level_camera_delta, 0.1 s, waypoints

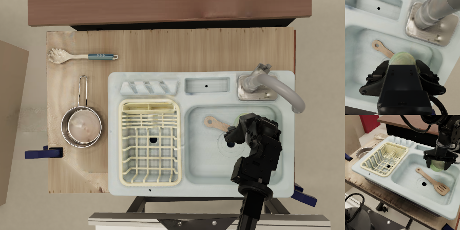R 101 683 -46, -5 99 12, 96 1 29, 48. Camera 788, -7 100 -3, 100 7 0

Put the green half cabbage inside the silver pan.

R503493505502500498493
